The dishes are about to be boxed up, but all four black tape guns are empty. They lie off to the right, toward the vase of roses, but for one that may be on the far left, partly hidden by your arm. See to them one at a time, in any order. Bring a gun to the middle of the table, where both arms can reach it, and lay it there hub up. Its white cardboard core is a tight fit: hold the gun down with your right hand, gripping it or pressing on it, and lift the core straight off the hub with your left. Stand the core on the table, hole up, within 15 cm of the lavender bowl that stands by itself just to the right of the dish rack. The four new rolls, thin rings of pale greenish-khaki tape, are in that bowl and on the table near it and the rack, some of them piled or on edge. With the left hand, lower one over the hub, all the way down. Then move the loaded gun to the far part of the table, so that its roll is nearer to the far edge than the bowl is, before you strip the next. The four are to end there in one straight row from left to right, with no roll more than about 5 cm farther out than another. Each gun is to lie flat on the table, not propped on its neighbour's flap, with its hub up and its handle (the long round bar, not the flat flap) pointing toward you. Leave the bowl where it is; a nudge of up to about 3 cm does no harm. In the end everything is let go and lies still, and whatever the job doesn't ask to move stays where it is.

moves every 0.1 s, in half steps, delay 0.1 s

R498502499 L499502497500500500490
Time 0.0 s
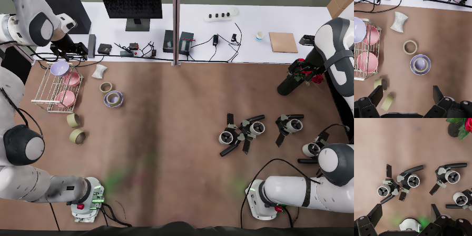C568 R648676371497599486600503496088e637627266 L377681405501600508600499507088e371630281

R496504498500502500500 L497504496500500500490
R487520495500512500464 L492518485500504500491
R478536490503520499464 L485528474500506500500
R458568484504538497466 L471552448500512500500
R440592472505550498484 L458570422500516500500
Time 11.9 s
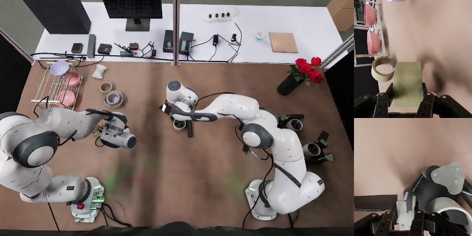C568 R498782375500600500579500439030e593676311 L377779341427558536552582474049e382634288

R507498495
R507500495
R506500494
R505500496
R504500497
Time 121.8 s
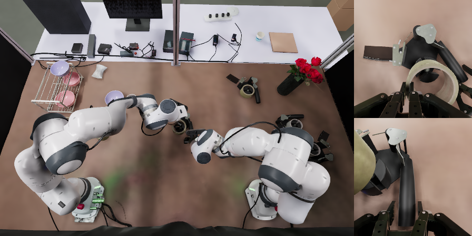C568 R531790334496583556600499509042e591642273 L499765349507599513588500452009e405641287

L522512526
L522502526
L522494526
L523490524
L523490524
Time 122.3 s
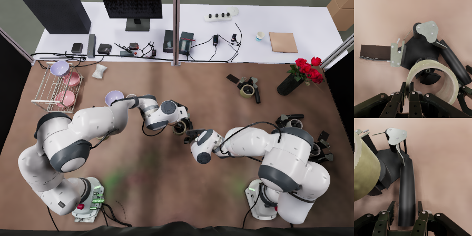C568 R531790334496583556600499509042e591642273 L499768349507599512588500452009e407643289

L522490523
L522492523
L518494521
L512496516
L505498507
hold
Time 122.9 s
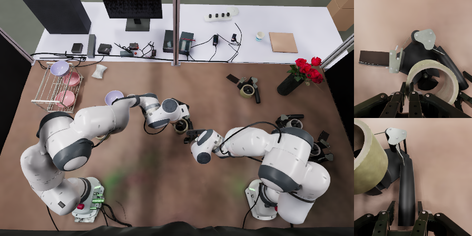C568 R531791334496583556600499509042e591642273 L502767352508599513588499453009e408644290

L496498498
L497496496
L496496498
L496496498
L496498498
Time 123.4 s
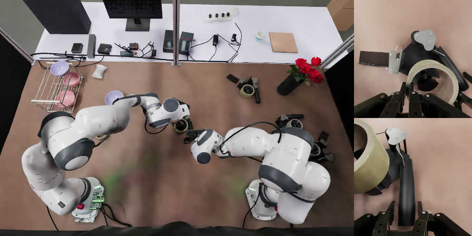C568 R531790334496583556600499509042e591642273 L502767352507599513588500453009e408645290

L496498498
L496498498
L496498498
L496498498
L496498498
L495498497
L495500497
L495502497
L495510497
L495518497
L496526495
L497532496
L501538498
L506542501
L511540501
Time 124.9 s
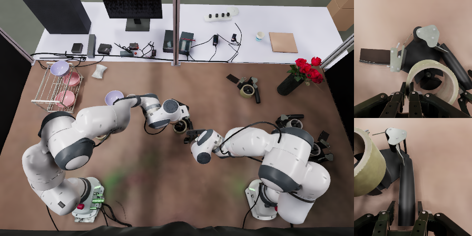C568 R531790334496583556600499509042e591642273 L500770352506599513588501453009e408645291

L512538502499500497491
L514536503496500498491
L515534506493500501491
L516542509489500503491
L518550510485500508491
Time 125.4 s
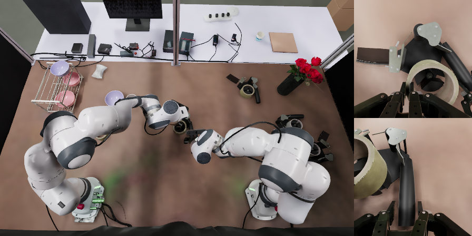C568 R531790334496583556600499509042e591642273 L500773352505599512588502453009e410647292

L519556511482500508491
L522558510480500507491
L520558504482502504491
L521556500483502502490
L518548496487502500490
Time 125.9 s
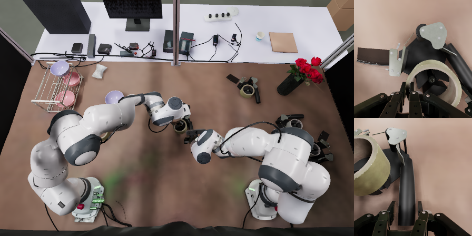C568 R531790334496583556600499509042e591642273 L500777354499600507589504454010e412651295

L516532495489504499490
L516518495490504497490
L515508497492504498490
L515506497492504498516
L515508497493502496516
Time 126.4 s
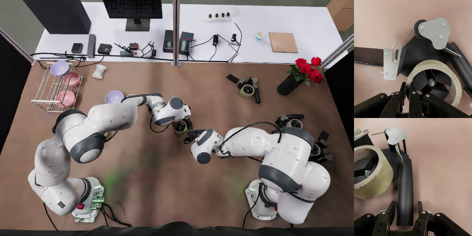C568 R531790334496583556600499509042e591642273 L501780354498600505589504454010e414654297

L513510498495502497516
L508510498496502498506
L501508498
L497504501
L496500503
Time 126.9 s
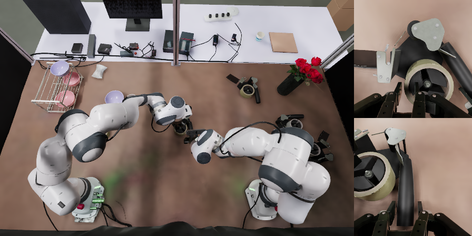C568 R531790334496583556600499509042e591642273 L503781353500600502588501452026e414656298

L496498503
hold
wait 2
L499490497
L498482499
L496444498
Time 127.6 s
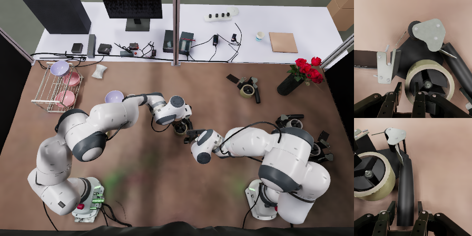C568 R531790334496583556600499509042e591642273 L503781353500600502588501453026e414655298

L494410499
R500498500 L479380500
R500496500 L464362503
R500484500496500498500 L422386505
R499470502494500499500 L385420510
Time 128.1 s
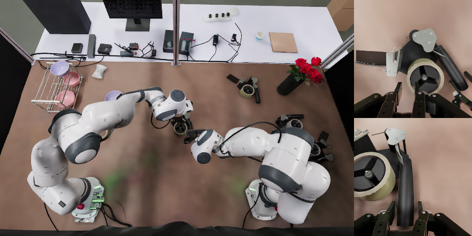C568 R531790334496583556600500508042e592641273 L502763355501600501588500452026e409649295

R500466512484498496500 L332460511499498502540
R502466522477496497500 L291488511499498502540
R504476539468494496500 L270496513500498500540
R505488549463494496500 L261496513503498499540
R503500554460492494500 L280492508503498499534
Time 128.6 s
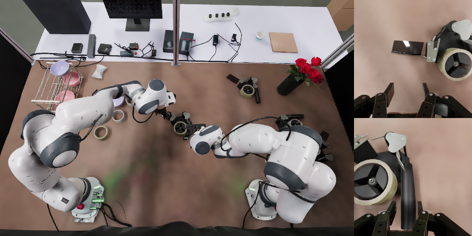C568 R531785337497590544600500507042e596639275 L475759361500600498588499452060e397639290

R497506555460492494500 L302488504504498500521
R488508551465492497500 L356488497505498498508
R486514547469494494500 L399490493507498499500
R483526532478494495500 L443492487507500499500
R481538519484494496500 L469492485507500499500
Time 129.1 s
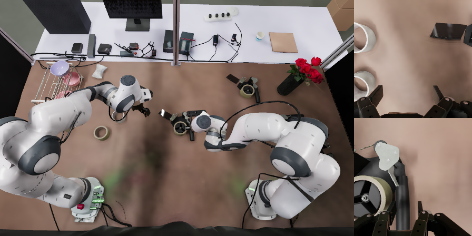C568 R533782346498597523600500508042e603640283 L445759364499600496588499453088e386632283

R481548510490496497500 L482492488505500498500
R482552504492496498500 L485492490505498498500
R485544503495496497500 L486492492505498498500
R483536507496496498500 L484492491505498498500
R482526508 L484492491505498498500
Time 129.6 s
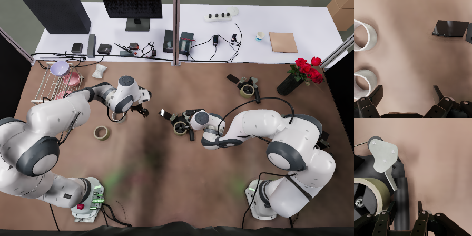C568 R532787347499598518600499509043e602643288 L444759364500600496588499452088e385631281

R486524508 L484492491505498498500
R487522507 L488492493
R487522507 L494494494
R487522507 L500498496
R487522507 L505502498
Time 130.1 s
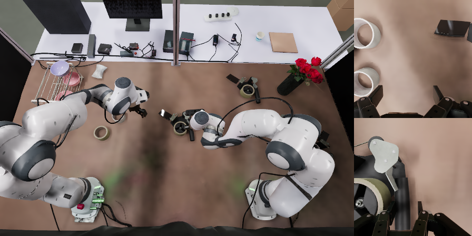C568 R532787347499598518600499509043e602644288 L441758362500600499588499453088e384630278

R487522507 L506504501
R491518504 L504504505
R495512504 L502504505
R498502504 L502504505
R500492504 L504504505
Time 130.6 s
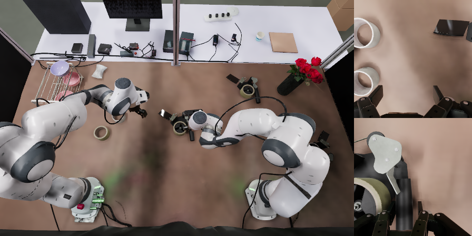C568 R530791348499599517599499511043e600646290 L441758362500600499588499453088e384630278

R501490503 L504504505
R502490501 L504504505
R502490501 L504504505
R503490499 L504504505
R503490499 L504504505
R503492499 L504504505
R504492500 L504502505
R504494500 L504502505
R505496498
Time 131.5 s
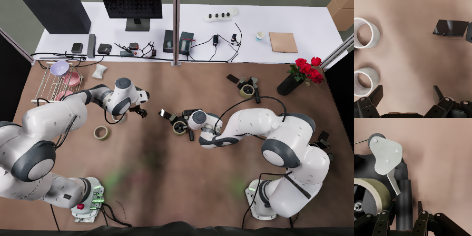C568 R530790348499598517599499511043e600646290 L442758362500600499588499453088e384630278

R505498498
R505500496
R506504494
R506504494
R506504494
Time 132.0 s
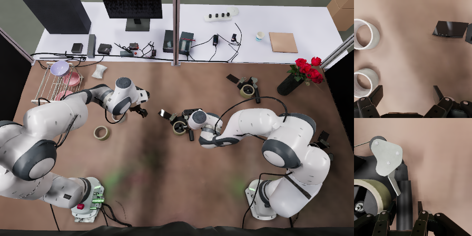C568 R530789349499598518599499511043e600645290 L442758363501600499588499453088e385630279

R505504496
R504502497
R504502497
R504502497
R504502497498502499460
R504502497498502499460
R503502499498502499460
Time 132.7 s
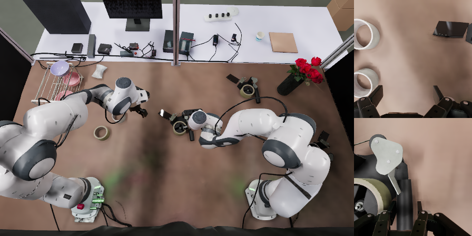C568 R530790348499598518599499511036e600645290 L442758363501600499588499453088e385630279

R503504499499502502468
R503504499499502502468
R503504499499502502468
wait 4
R502492501
R502482501
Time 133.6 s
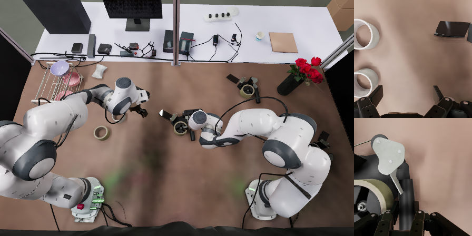C568 R530789348499598518599499511032e601645290 L442758363501600499588499453088e385630279

R509462509
R514444517
R531444540
R543444562502496501490
R566450593
